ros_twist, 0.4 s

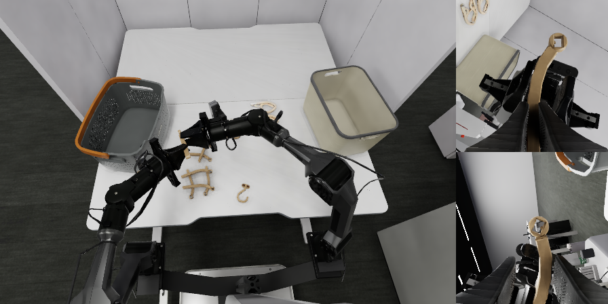R 293 146 343, -10 98 -14, -13 -15 -98, 33. L 254 153 345, 71 -68 -18, 44 23 87, 9. Camera -117 46 993, 48 -3 -88, -6 -100 0

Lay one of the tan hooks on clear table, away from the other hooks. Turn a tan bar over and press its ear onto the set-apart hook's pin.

right_twist: {linear: {x: -0.001, y: -0.001, z: -0.002}, angular: {x: 0.00, y: 0.00, z: 0.00}}
right_gripper: {position: 0.000}
left_twist: {linear: {x: 0.000, y: 0.000, z: 0.000}, angular: {x: 0.00, y: 0.00, z: 0.00}}
left_gripper: {position: 0.000}
